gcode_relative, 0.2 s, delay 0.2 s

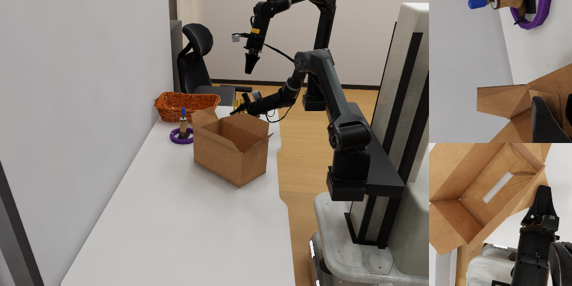R 287 -107 345, 22 25 -95, 11 -97 -23, 0. L 334 -95 160, 91 -3 -42, -40 20 -89, 23. Camera 276 1183 758, 9 -87 -49, -99 -11 0

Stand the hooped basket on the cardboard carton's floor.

T1 G91 G1 X-5.5 Y-53.4 Z-29.0 A-2.5 B1.3 C-9.9 S0.0
T2 G91 G1 X2.6 Y-20.7 Z-1.7 A-0.2 B0.0 C0.0 S23.5
